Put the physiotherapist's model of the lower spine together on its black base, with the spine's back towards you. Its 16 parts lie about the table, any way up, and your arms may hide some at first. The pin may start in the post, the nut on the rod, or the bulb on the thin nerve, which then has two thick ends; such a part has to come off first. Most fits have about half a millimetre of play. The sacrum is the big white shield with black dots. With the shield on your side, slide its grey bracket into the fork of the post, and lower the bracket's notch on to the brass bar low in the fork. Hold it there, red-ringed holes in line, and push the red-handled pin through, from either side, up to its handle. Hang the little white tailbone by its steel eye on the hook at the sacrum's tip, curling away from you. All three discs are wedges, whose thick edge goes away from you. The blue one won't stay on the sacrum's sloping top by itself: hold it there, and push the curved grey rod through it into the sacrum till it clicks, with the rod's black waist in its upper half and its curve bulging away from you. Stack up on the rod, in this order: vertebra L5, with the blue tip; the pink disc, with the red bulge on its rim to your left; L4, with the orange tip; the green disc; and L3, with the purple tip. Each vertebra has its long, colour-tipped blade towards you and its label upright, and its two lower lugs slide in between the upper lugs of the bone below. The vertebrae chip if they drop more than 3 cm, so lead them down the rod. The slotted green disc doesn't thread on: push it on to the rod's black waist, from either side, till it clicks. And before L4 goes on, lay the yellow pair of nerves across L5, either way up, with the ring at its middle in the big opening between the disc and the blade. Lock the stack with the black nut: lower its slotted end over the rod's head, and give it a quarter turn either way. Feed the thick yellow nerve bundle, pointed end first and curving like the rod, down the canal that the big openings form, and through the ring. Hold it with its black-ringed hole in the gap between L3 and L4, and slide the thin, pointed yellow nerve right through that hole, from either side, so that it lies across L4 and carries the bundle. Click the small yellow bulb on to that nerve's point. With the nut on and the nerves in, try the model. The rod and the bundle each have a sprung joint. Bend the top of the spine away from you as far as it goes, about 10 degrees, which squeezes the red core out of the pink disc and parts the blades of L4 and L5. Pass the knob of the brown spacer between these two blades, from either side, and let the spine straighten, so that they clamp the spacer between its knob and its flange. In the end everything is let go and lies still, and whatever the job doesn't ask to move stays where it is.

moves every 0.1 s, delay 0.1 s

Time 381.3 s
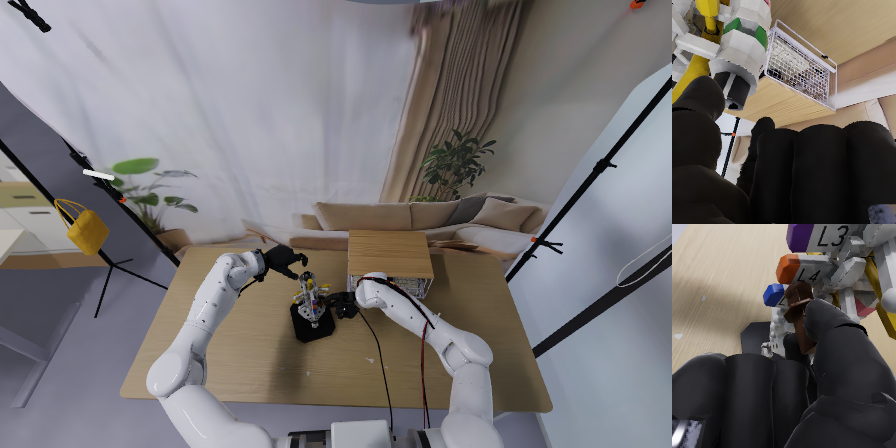C548 R497759385411517543493403524012e598724323 L471734403561576476544493590041e406706305

L513515493
L511511493
L510510495
L510507494499501500494
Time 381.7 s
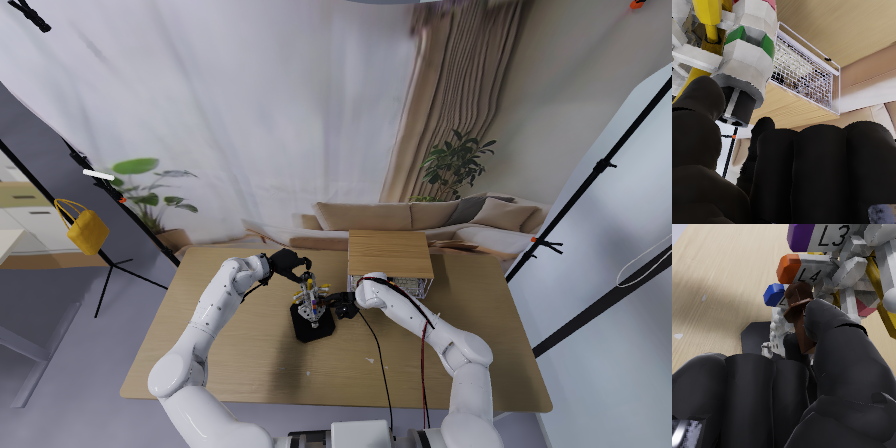C548 R497760385411517543493403524012e598724323 L475739402561576476544493590041e407708304

L508502495499501500494
L507498496500501500490
L506498497500501500492
L504499497499501500487
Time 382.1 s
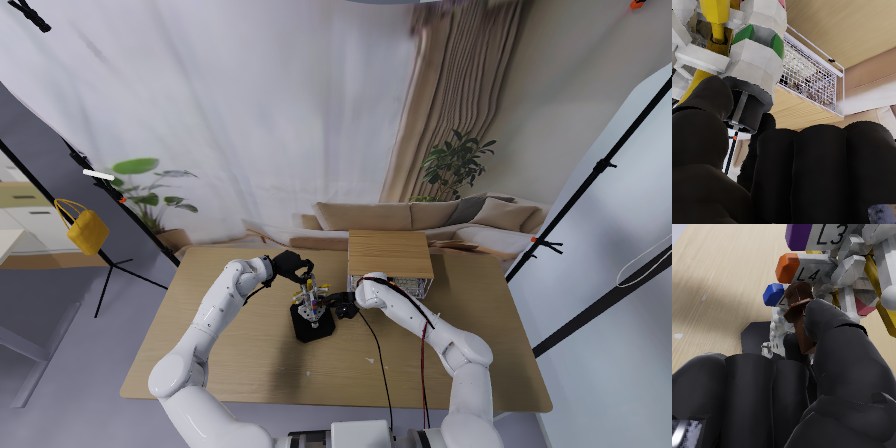C548 R497760385411517543493403524012e598724323 L477739401561576475544494589029e407708304

L503500498499501500490
L503501499500501501493
L502501499500501500493
L502501498500501500493
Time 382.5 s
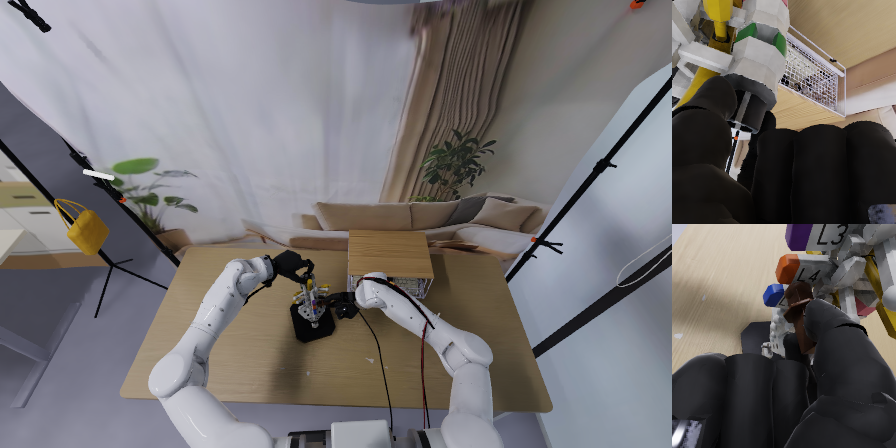C548 R497760385411517543493403524012e598724323 L477739400560576475545494589029e407708304

L502501498
L502501499
L502501499498500500490
L501501500497500499490
L501501501497501499490
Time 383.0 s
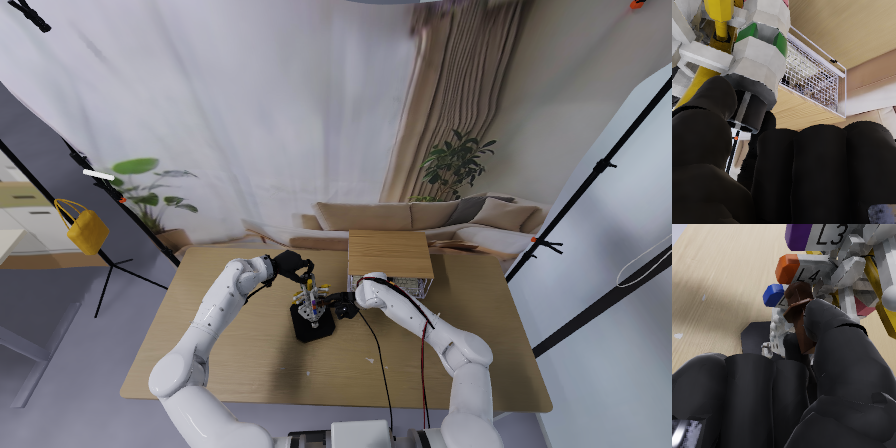C548 R497760385411517543493403524012e598724323 L477739401561575474544495590029e407708305

L501501502497501500490
L501501502497500500490
L501501502497500499490
L500501502497501499490
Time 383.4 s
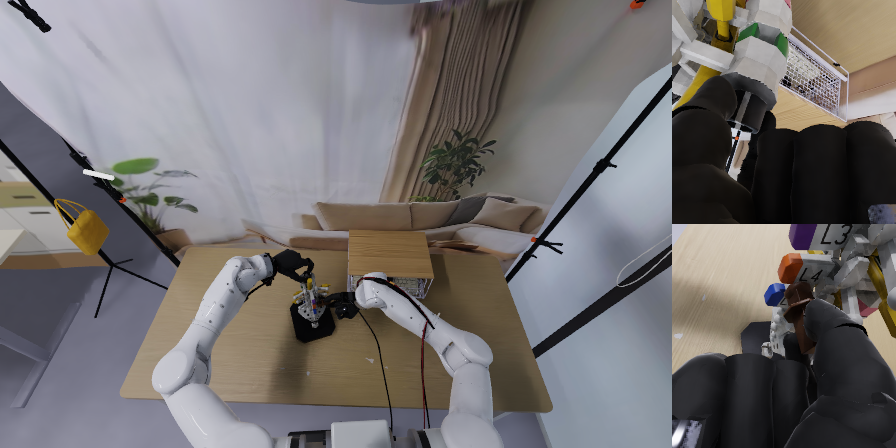C548 R497760385411517543493403524012e598724323 L477739402562573471544498590029e409708307

L501501502496501499490
L501501502496500499490
L500501502497500500490
L500501501497500500490
